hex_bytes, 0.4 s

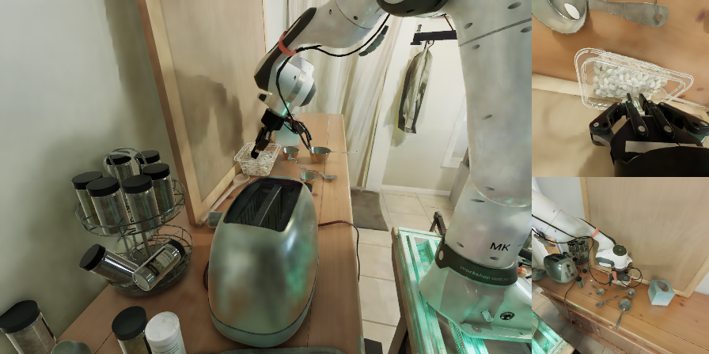R -45 353 905, -47 88 -3, 5 0 -100, 23. Camera 419, -1 44 90, 100 2 0

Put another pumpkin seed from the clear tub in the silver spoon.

83C80186B800800800BC7
